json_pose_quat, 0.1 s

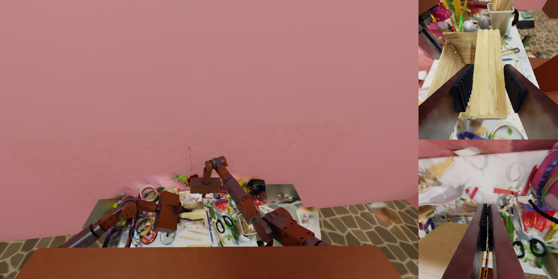R 466 27 73, 2 10 -99, 9 -99 -10, 1. L 336 97 125, 6 -76 -65, -100 -8 0, 35. Base. Camera 55 1 871, 75 -1 -66, -1 -100 1
{"right": {"position": [0.466, 0.027, 0.073], "rotation": [0.052, -0.998, -0.042, -0.010], "gripper": 0.001}, "left": {"position": [0.336, 0.097, 0.125], "rotation": [0.286, 0.666, -0.616, 0.309], "gripper": 0.035}, "base": [0.000, 0.000, 0.000]}

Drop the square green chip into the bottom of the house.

{"right": {"position": [0.467, 0.030, 0.082], "rotation": [0.048, -0.998, -0.037, -0.022], "gripper": 0.000}, "left": {"position": [0.337, 0.097, 0.125]}}
